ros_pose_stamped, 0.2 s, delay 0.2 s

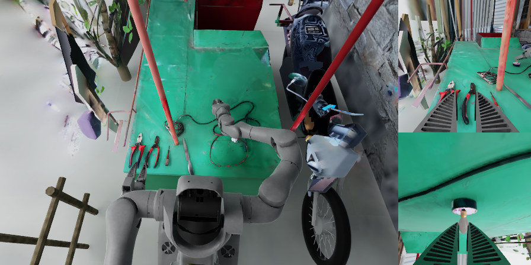R 746 -74 56, 84 14 -52, -17 98 -1, 16. L 263 310 142, 94 0 -35, 0 -100 0, 35. Camera -158 -4 1291, 48 2 -88, 5 -100 1
right_pose: {position: {x: 0.7464, y: -0.0738, z: 0.0556}, orientation: {x: -0.078, y: 0.868, z: 0.039, w: 0.488}}
right_gripper: {position: 0.0161}
left_pose: {position: {x: 0.2630, y: 0.3100, z: 0.1424}, orientation: {x: 0.821, y: 0.001, z: 0.571, w: 0.002}}
left_gripper: {position: 0.0347}

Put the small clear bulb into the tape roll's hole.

right_pose: {position: {x: 0.7459, y: -0.0741, z: 0.0447}, orientation: {x: -0.077, y: 0.868, z: 0.038, w: 0.490}}
right_gripper: {position: 0.0118}
left_pose: {position: {x: 0.2629, y: 0.3100, z: 0.1423}, orientation: {x: 0.822, y: 0.001, z: 0.570, w: 0.001}}
left_gripper: {position: 0.0359}
